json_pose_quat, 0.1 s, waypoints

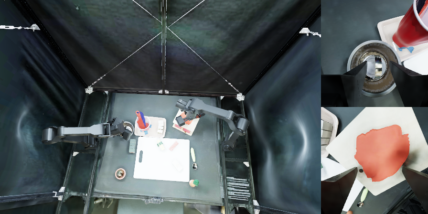R 150 -196 126, 0 0 -100, 44 -90 0, 86. L 100 242 74, 40 -36 -84, -46 -88 15, 42. Camera -242 -27 1243, 40 2 -92, 2 -100 -1
{"right": {"position": [0.150, -0.196, 0.126], "rotation": [0.000, -0.974, -0.227, -0.001], "gripper": 0.086}, "left": {"position": [0.100, 0.242, 0.074], "rotation": [0.137, 0.937, -0.209, 0.244], "gripper": 0.042}}

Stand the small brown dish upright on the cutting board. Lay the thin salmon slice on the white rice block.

{"right": {"position": [0.151, -0.196, 0.152], "rotation": [0.001, -0.975, -0.224, -0.001]}, "left": {"position": [0.100, 0.241, 0.095], "rotation": [0.135, 0.938, -0.207, 0.243]}}
